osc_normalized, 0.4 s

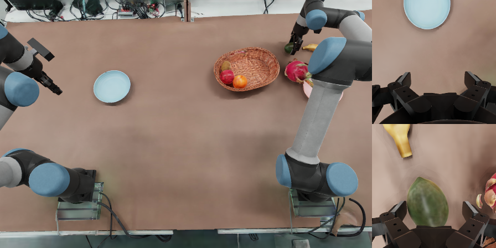R 731 -552 40, -21 3 -98, -97 15 21, 85. L 333 530 341, 2 0 -100, -64 -77 -2, 85. Camera -101 4 1053, 36 3 -93, 0 -100 -3

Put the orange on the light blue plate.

[0.034, -0.007, 0.146, 0.001, 0.004, 0.004, -1.00, 0.000, 0.000, 0.000, 0.000, 0.000, 0.000, -1.00]
